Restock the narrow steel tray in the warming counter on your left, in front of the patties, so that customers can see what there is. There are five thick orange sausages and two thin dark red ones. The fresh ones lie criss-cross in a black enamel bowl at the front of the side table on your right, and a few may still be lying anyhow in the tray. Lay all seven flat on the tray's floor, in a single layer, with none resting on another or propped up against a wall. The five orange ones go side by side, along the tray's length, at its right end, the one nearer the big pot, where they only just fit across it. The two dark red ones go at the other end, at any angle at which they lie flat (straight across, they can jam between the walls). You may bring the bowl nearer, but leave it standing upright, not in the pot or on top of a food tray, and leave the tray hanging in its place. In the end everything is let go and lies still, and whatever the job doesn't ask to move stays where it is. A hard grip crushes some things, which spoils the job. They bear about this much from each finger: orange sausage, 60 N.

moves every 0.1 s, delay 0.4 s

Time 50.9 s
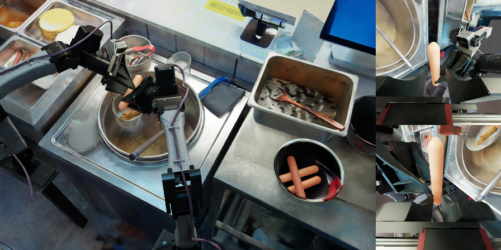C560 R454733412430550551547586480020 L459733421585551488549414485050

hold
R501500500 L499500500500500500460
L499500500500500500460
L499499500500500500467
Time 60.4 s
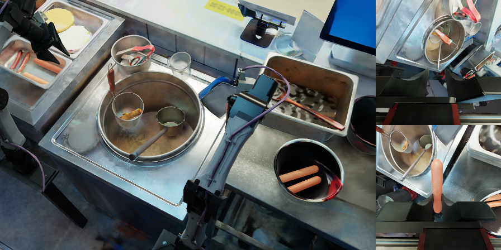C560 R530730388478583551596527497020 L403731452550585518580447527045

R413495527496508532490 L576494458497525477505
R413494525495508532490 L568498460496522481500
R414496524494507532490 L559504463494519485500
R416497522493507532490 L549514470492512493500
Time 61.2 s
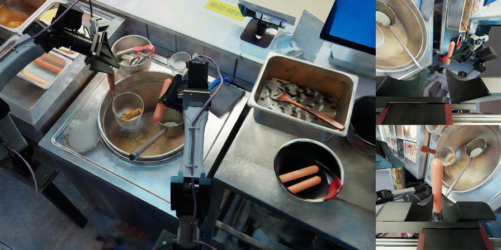C560 R478732414445559559568572491020 L450724434586550495548415480050

R484509504491502509490 L515525498493499505500
R492511504493501505490 L509520501494499505500
R494512504494500503490 L509518501495500504500
R494512503495499502490 L509518501496500504500
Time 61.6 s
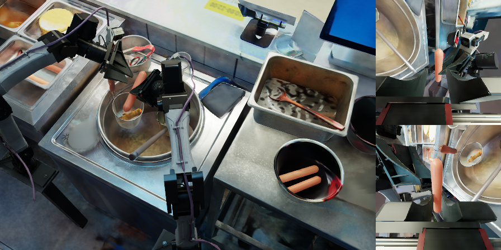C560 R460729418436547561550585488020 L459728429587548490546413481050

R494512503496499501490 L509518500496500504500
R494511503497498501490 L507514500497500503500
R495507502 L504508499
R497503501 L502503499
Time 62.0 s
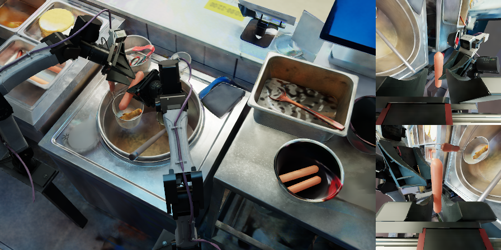C560 R459729418436547561547587484020 L460730429587549491547413483050

hold
R499498500
R499498500
hold
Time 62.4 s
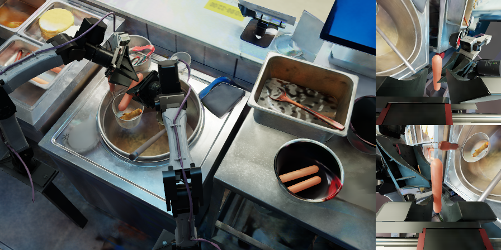C560 R458732419435548559547586481020 L462733429585551489549414485050

hold
hold
hold
R501499500 L500500501500500500460
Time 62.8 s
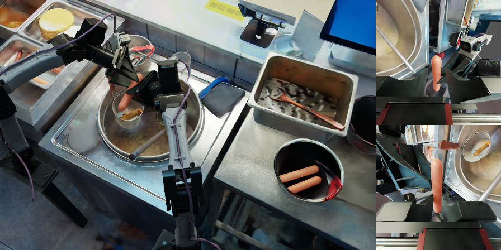C560 R458732419435548559547586482020 L462734429585551489549414485050

L499500501500500500460
R501498499 L499500501500500500468
R501498499 L499499500500500500481
R502498499500501500522 L499499501500500500482
R502498499500500500522 L498500501500500500482
R515491488500500500518 L480494510500500500482
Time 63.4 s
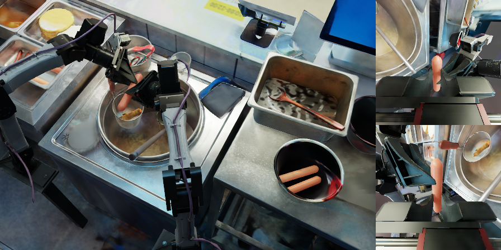C560 R458732419435548559547587482020 L462734429585551489550414485019

R529483477 L462489519
R551482465497505494500 L440485527499493505490
R571481461496510489500 L428479530500487507490
R578484462496512485500 L423470528502483508490
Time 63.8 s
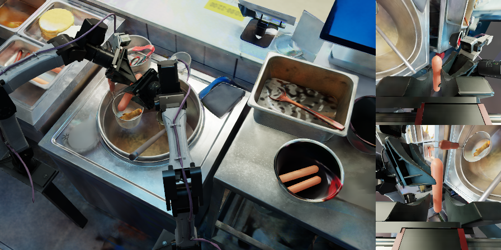C560 R457732419434548558547587482041 L461735429584553489551415486019

R580487467497513483500 L423466530506482509490
R581490470497513481500 L422471532506481511490
R583491469497513479500 L421480534506480514490
R584492468496513478500 L421491536505480516490
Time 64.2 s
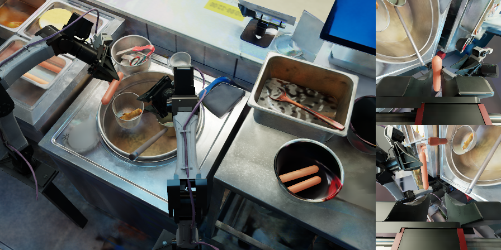C560 R475730406441560554549580466041 L438738438575566492566425507019

R584494466495512477500 L422498539504480518490
R584497466494512477500 L425510542501479520490
R585501466491512477500 L426520544499479522490
R586506466490512477500 L427529544497478523490
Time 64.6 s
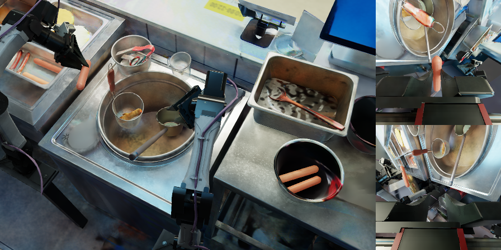C560 R500730396459574554554567449041 L411733448563577507574438527019

R587509466490513477500 L428532544497478523490
R586509462489513477500 L431536544497477523490
R585507459489514477500 L433539545496476523490
R584509458486514478500 L435540546496475523490
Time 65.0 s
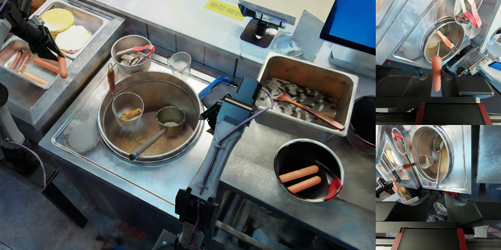C560 R525727386482583553557553437041 L387740461542589515576456548019

R583510456484514479500 L434541546496474523490
R583515455481514481500 L434540545496473523490
R582518453479515483500 L433539545496473524490
R580521453478516485500 L442530538498477521490
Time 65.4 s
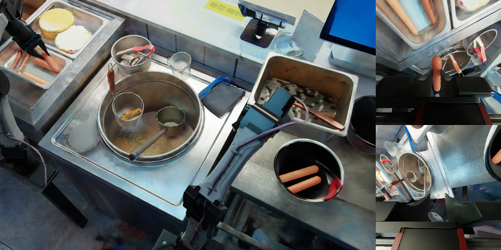C560 R551729376507588548555537425041 L367755475518597514571477567019

R578522453478516486500 L451523530499480518490
R565519458481513487500 L467507517501487513490
R552516463484511489500 L479496509502491508490
R531507473488507492500 L487491504503495505490
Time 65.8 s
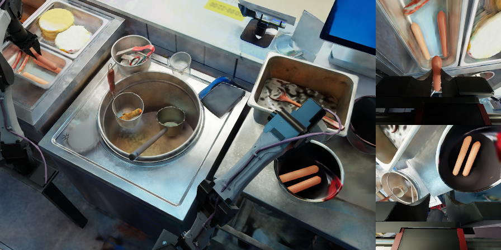C560 R576735366527591531547516413041 L349772489494600508556497583019

R517505479491505496500 L490491504503496504490
R510504484493504498500 L491493502502497503490
R508503486495503499500 L492493502502497503490
R507502487495503499500 L493494502502498502490
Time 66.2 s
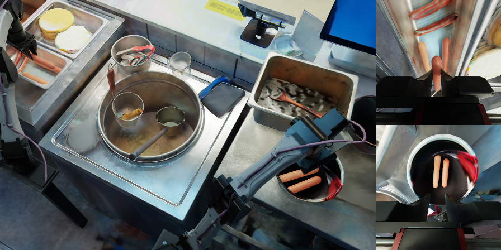C560 R593740358539591516539500408041 L343776493485599506548502587019

R507502488496503499500 L495496501
R506502490496503499500 L498497500
R503500493498502499500
R501499496
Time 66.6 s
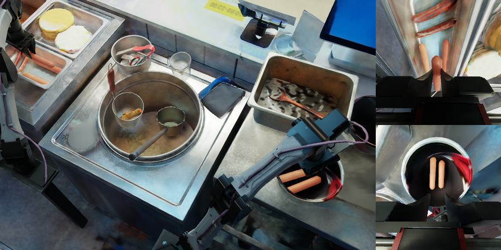C560 R594741356540591513538496407041 L341774494483598507546502589019

R500499498
hold
hold
hold
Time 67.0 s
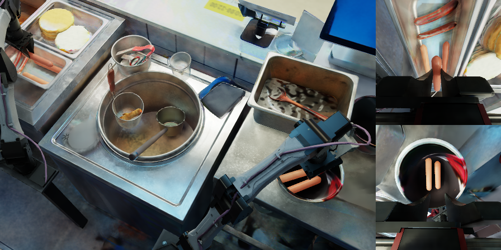C560 R596741354541591510536494407041 L341774494482598507546502589019

R501514500501500503500 L500517499
R504530500501499506500 L500534499
R504544499502499509500 L501541493
R502548501503498511500 L501533490
R499542503504498510500 L501522493
R498538504504498508500 L500516496
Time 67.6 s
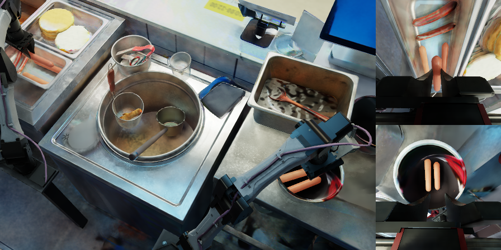C560 R598745354540591508535493407041 L341780495482598509546501589019

R496535505503498506500 L502509499
R493533504503498505500 L504505502
R493528504503498504500 L506501508
R492524503503498503500 L509501512
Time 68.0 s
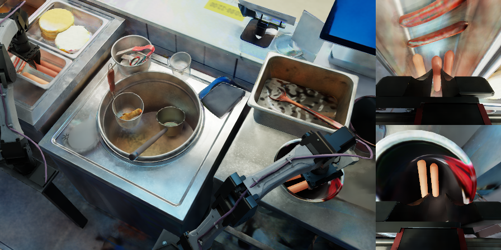C560 R600759353534594509535497406041 L341794494482598505546503589019

R493512503503498501500 L507501511
R493503502503499501500 L507505506
R493497502503499501500 L507507501
R493497502 L506507501
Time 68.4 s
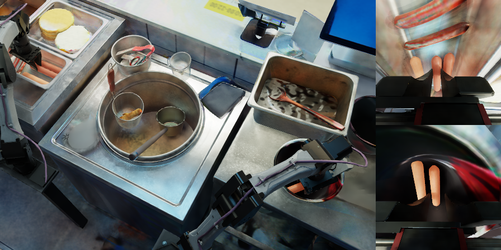C560 R600770353530595509535498407041 L341794496482598508545501589019

R493497502503499501500 L506506501
R493497502503499501500 L506506501
R494497502 L506506500
R496497502 L504504500
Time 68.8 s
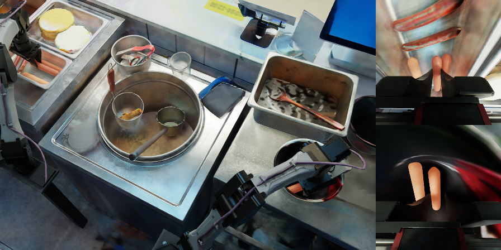C560 R600772353530595509536498407041 L341793497482598508545501589019

R498497501 L502501500
R499497501
R500497500
R501498500
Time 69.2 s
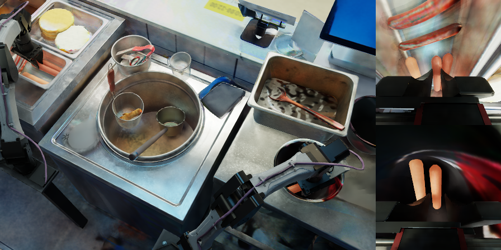C560 R599772353529595511536500407041 L342795497482598507546502589019

hold
hold
hold
R501499500499500499460 L500500500500500500514
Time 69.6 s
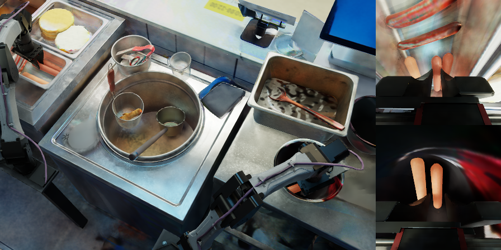C560 R598771354529595512536501407041 L342795497482598507546502589019

R500499500499500499460 L500500500500500500514
R501498500500500499480 L500499500500500500512
R500498500500500500481
R500498501500500500481 L501489500
R500497501500500500481 L501478501
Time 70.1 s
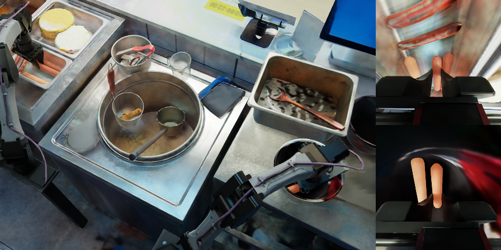C560 R598771354529595512536501407020 L342795497482598507546502589032

R499477504 L501467504
R498457507 L501463505504500500500
R505433512505500490490 L506453500507502499500
R509427515509500484490 L512441493508504497500
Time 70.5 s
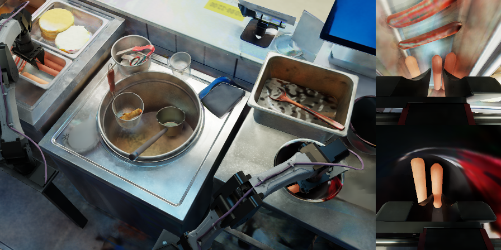C560 R598771353528595512536501407020 L342790497482598506545503589032

R499427515510500483490 L527431479510511492505
R493419516511500480490 L541423471514517486505
R468434523512496490490 L551426458513523482500
R445455530512491501490 L556439453510526480500
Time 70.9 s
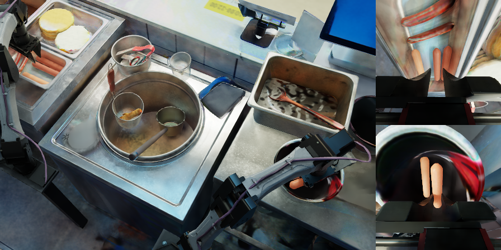C560 R599753354535593516537502407020 L343782496483598506546502589032

R429482536511487511490 L559451450507528480500
R425496542512485515490 L560455449505529479500
R420503542511485518490 L561454447506529479505
R416506541510485520490 L561452448507529478505
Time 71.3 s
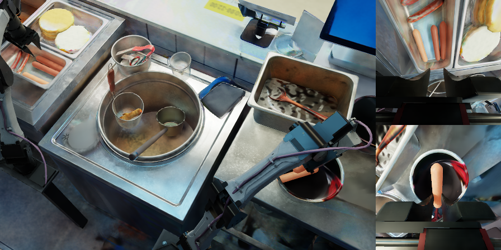C560 R590731359545585527541507409020 L356759486498598522559483579037

R415506541510485520490 L564455447507529477505
R415505539510485520490 L566458447507529477500
R416504540510486520490 L570464447507529477500
R416503540510486520490 L571468448506528477500
